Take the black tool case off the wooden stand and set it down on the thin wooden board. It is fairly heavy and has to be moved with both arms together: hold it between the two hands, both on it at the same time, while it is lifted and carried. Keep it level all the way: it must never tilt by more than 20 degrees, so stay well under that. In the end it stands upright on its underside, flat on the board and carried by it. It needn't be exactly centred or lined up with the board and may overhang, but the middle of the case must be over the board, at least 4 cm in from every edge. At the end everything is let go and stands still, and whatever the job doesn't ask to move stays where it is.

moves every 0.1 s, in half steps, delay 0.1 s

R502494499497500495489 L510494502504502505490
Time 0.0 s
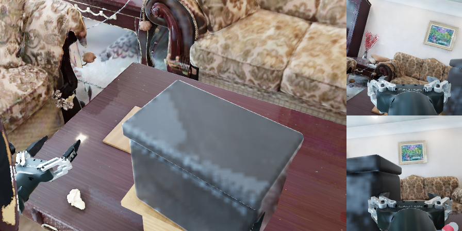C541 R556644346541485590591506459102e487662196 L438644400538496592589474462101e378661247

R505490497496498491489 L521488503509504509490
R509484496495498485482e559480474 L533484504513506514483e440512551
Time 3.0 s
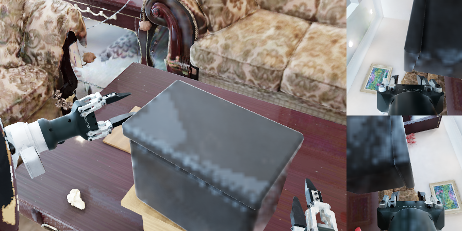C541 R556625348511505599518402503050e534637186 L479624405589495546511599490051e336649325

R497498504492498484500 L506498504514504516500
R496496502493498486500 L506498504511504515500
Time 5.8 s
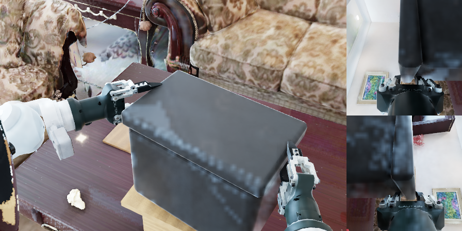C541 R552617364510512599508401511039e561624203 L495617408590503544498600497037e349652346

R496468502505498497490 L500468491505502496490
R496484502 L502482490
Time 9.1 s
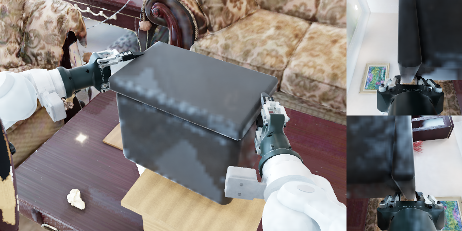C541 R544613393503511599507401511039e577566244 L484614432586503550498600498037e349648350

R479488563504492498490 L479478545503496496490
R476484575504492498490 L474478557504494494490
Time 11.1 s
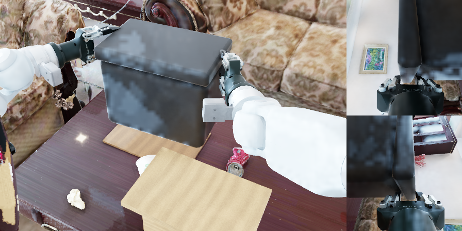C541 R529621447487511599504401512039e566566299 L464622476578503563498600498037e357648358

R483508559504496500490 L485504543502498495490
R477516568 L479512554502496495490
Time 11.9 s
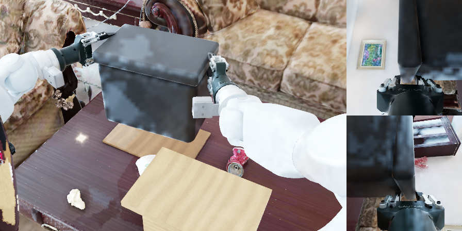C541 R524634464484511598504401512039e557578316 L458635492576503565498600498037e363649362

R489526538 L493522528504500494490
R487544544 L489540534
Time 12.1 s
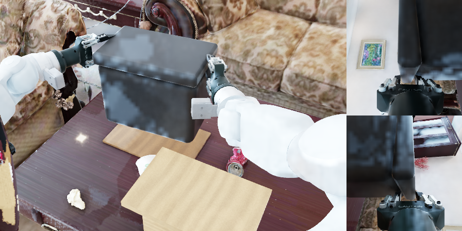C541 R523637467484511598504401512039e556581318 L457638494576503565498600499037e365650363

R493522528 L496516520
R495518522e494546512 L498514514
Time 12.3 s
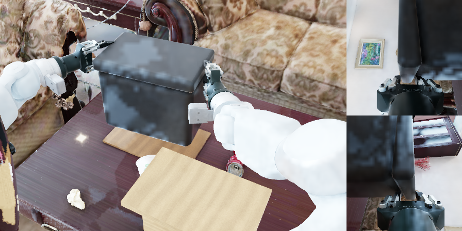C541 R522644470484512598504401513039e553586322 L456645497576503565498600498037e367650364

R495530527e492558515 L500524518505500496490
R497548526 L500542518
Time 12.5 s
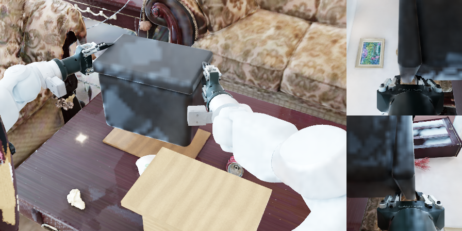C541 R521647471484511598503401511039e553591323 L455648499576502565498600499037e368651364

R498552519 L502546513
R498546519 L501542511504500494490e511496510
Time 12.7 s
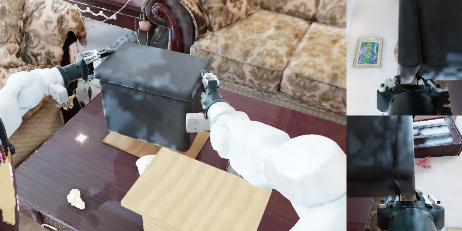C541 R521654473484511598504401512039e551597325 L454655500576503565498600498037e370652365

R500524513 L503520507e504492509
R500518509e496536502 L504514503
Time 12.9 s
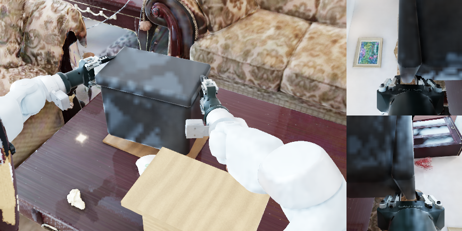C541 R521660474484511598504401512039e549601326 L454661501576502565498600498037e371652365

R499516512e494538501 L503508505
R502530508 L506522504
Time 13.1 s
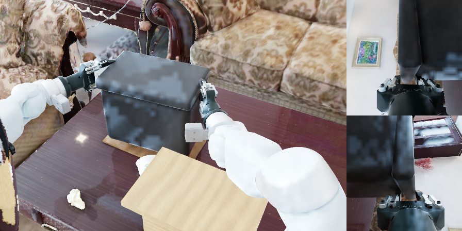C541 R520663474484511598504401511039e549605326 L454664501576502565498600499037e372652366

R501538506 L505530502
R502524508 L504516503
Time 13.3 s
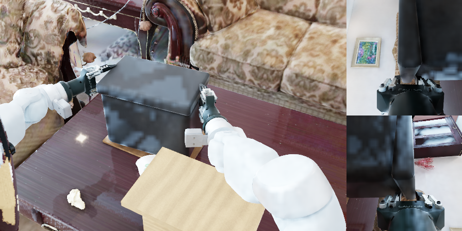C541 R520668474484511598504401512039e548609327 L454669501576502565499600499037e373652366

R502516508 L504510503e504490509
R505514502500498500514 L499510503499500498514e498488510
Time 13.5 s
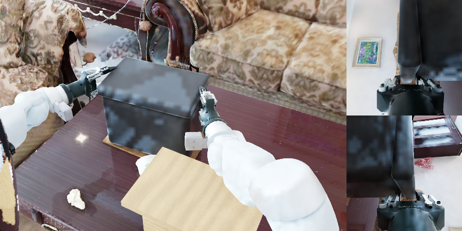C541 R521670475484509598504401510039e546611327 L454670501576500565500600500037e374652367

R508512498500498500507 L493510503498500501509
R520512491499500498520 L480508505498500501522
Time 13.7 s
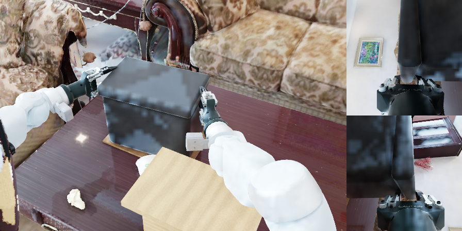C541 R521670475483508598505401509042e546612327 L454670502576499565501600500042e374651367

R533516485496502497515 L468514506499500503516
R542514471496502497514 L449516504497498504514
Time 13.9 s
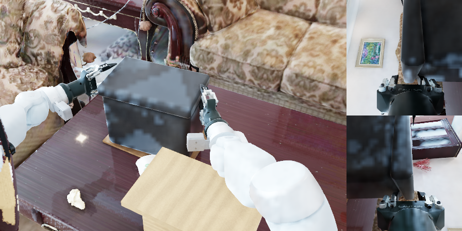C541 R521669474482507598505400508053e547612326 L454668501577497564502600501054e374651368

R545508463496502497507 L435520504496496506507
R537496452 L435498489497496504500
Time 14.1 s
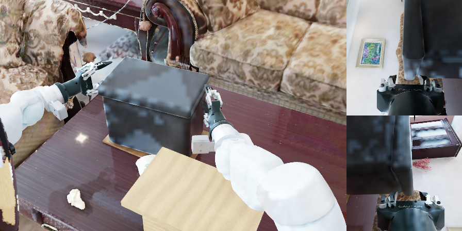C541 R525669471482507598505400508062e550610324 L449669501577498564502600501062e372650367

R526478443 L438476476e425474473
R511456439 L448454465e411462467
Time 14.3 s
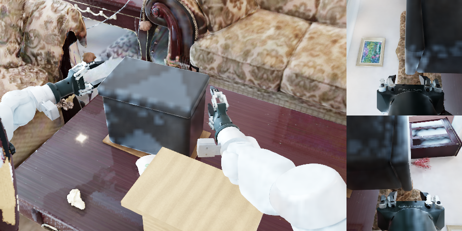C541 R528666466483508598505400509063e555606321 L443666500576498565503600500064e366648365

R502444439 L457446456499500507500
R500470462 L482470471
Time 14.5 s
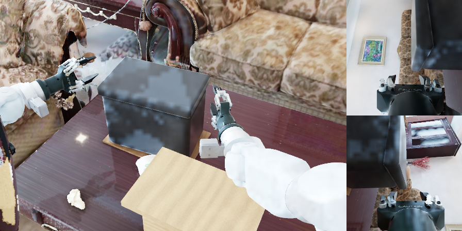C541 R528659460483508598505400508063e560600316 L438660496576498565502600500064e358644362

R504504485e511498486 L492496493
R509522496e505512496 L494520501
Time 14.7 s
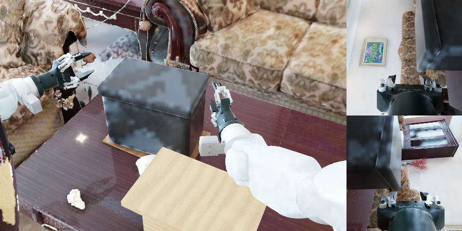C541 R527655457482507598504400508063e563596313 L437655493576498564502600501064e354642360

R517520499 L488522503
R514520498 L489520505
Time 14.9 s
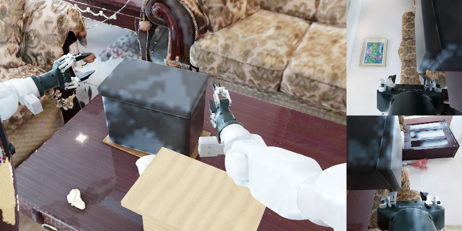C541 R527655457482508598505400508063e563597313 L438655493577498564502600501064e354642360

R515520499 L489518505
R513516498 L491516504
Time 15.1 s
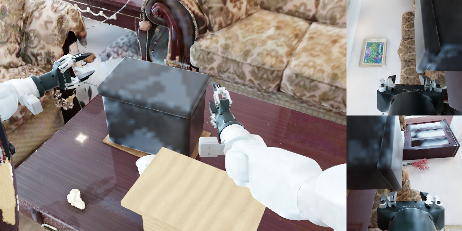C541 R527656457482508598504401509063e563597313 L437656493576499564501600501064e354642360

R508510498 L495510503
R504506498 L496506502
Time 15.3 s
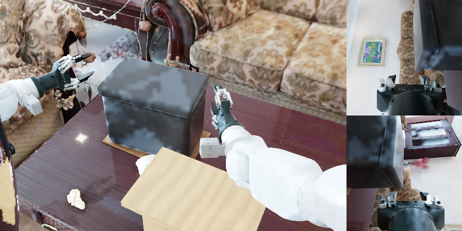C541 R528657457483509598504401510063e563598313 L437657494576499565501600500064e354642360

hold
hold
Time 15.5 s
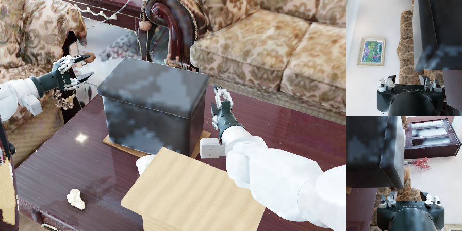C541 R528657457483509598504401510063e563598313 L437657494576500565501600500064e354642360

hold
hold
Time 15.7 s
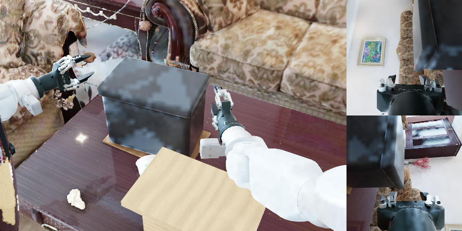C541 R528658457483509598504401510063e563598313 L437658494576500565500600500064e354642360

hold
hold
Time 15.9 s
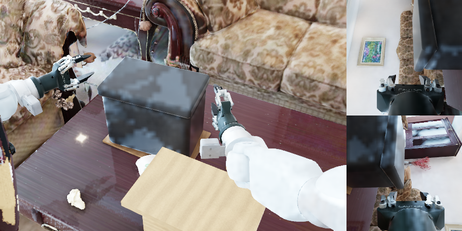C541 R529658457483509598504401510063e563598313 L437658494576500565500600500064e354642360

hold
hold
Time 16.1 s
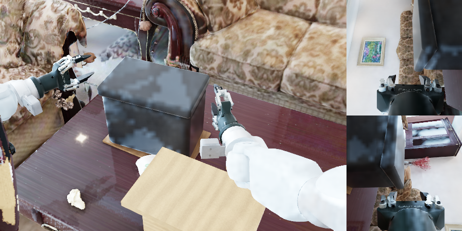C541 R529658457483509598504401510063e563598313 L437658494576500565500600500064e354642360

hold
hold
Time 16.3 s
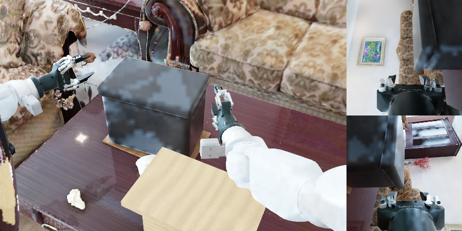C541 R529658457483509598504401510063e563598313 L437658494576500565500600500064e354642360

hold
hold
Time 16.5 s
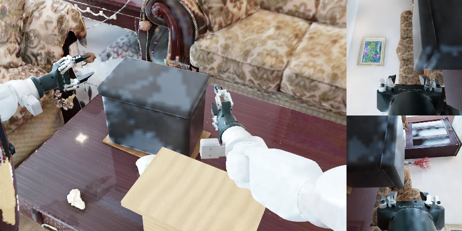C541 R529658457483509598504401510063e563598313 L437658494576500565500600500064e354642360

done
